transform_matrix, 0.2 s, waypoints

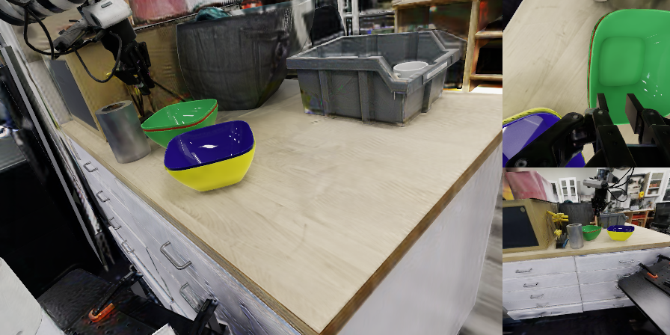R 521 213 208, 26 8 -96, 92 27 27, 24. Camera -14 -418 356, 72 51 -48, 47 -86 -20
matrix: -0.277 0.924 0.264 0.521 0.961 0.266 0.076 0.213 0.000 0.274 -0.962 0.208; gripper: 0.024

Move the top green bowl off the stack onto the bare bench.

matrix: -0.261 0.926 0.271 0.520 0.965 0.252 0.069 0.213 -0.004 0.280 -0.960 0.164
